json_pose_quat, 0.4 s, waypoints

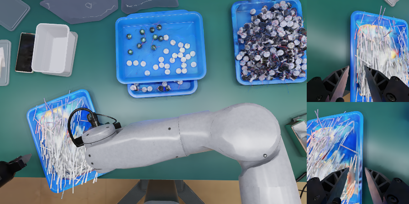R 273 219 103, 14 33 -93, 36 -90 -26, 30. L 174 458 103, 32 -15 -94, 35 -90 26, 30. Camera 301 0 851, 9 4 -100, 0 -100 -4
{"right": {"position": [0.273, 0.219, 0.103], "rotation": [0.153, -0.969, -0.168, -0.097], "gripper": 0.030}, "left": {"position": [0.174, 0.458, 0.103], "rotation": [0.106, 0.964, 0.197, 0.143], "gripper": 0.030}}

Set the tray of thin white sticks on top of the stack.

{"right": {"position": [0.268, 0.228, 0.026], "gripper": 0.029}, "left": {"position": [0.176, 0.449, 0.026], "rotation": [0.105, 0.964, 0.202, 0.140], "gripper": 0.029}}
